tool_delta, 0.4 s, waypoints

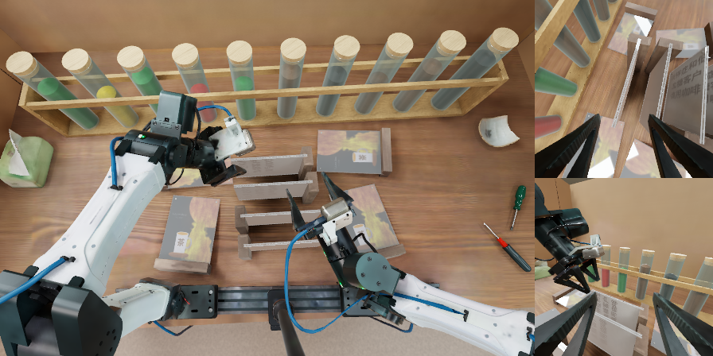R 78 550 158, -44 -9 90, 90 -9 43, 73. L -69 613 242, 58 78 23, 33 3 -94, 61. Camera 786, 0 95 31, 100 0 0

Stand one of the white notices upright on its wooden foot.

R511499502499503504499 L529498525482495520499
